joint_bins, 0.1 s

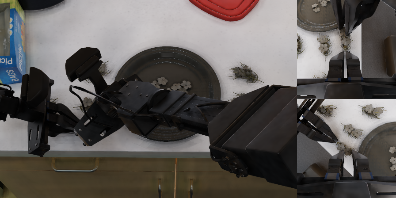R joints 47 51 -8 -1 20 0, 396 126 43, 30 31 -90, 74 -68 1, 18. L joints 6 50 17 -71 52 154, 391 181 16, 6 -74 -67, -100 -8 0, 3. Camera -1 -1 852, 48 5 -88, 3 -100 -4

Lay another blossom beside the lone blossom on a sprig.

128 128 128 128 128 128 46 128 128 128 128 128 128 0
